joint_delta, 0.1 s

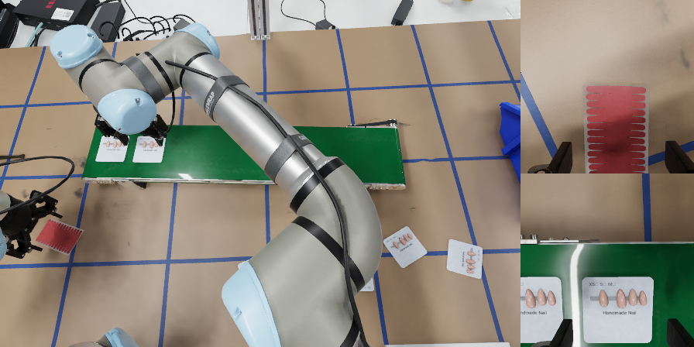R joints 131 -28 27 -90 -91 44, 581 289 110, 0 0 -100, -7 -100 0, 83. L joints -50 -95 -134 -42 90 -29, 384 524 42, 0 0 -100, 93 -36 0, 79. Camera 173 -22 811, 41 4 -91, -2 -100 -5

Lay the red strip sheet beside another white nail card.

R500500497503500500501 L500500500500500500499
